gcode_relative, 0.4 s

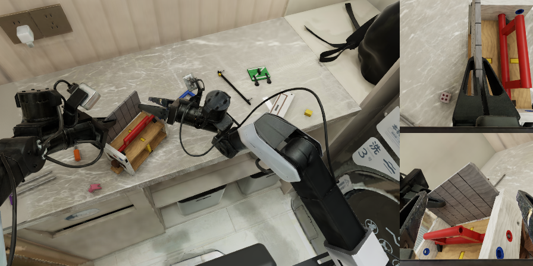R 519 3 134, 52 84 14, 68 -31 -66, 94. L 493 106 137, 49 -63 -60, -80 -61 0, 5. Camera 81 10 675, 49 -16 -85, -31 -95 0

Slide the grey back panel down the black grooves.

T1 G91 G1 X0.0 Y0.0 Z0.0 A0.0 B0.0 C0.0 S94.3
T2 G91 G1 X0.7 Y0.1 Z-22.2 A0.0 B-0.1 C0.0 S0.0
